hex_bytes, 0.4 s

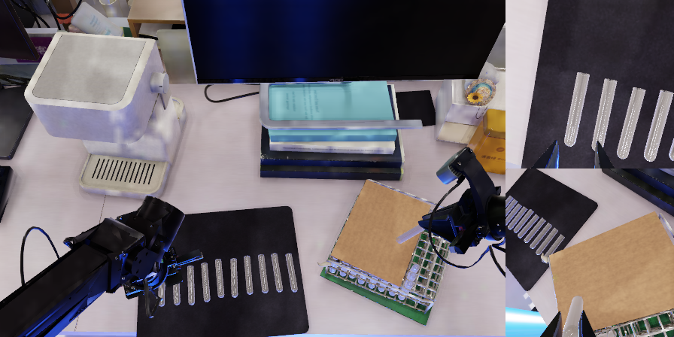R 241 672 335, -68 67 30, 63 33 70, 10. L -192 793 299, -6 97 25, 95 -2 30, 22. Camera 866, -3 84 55, 100 4 0

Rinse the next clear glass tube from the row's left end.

76C8B67EF78164B624F407CD7C386B7D57DF973C28
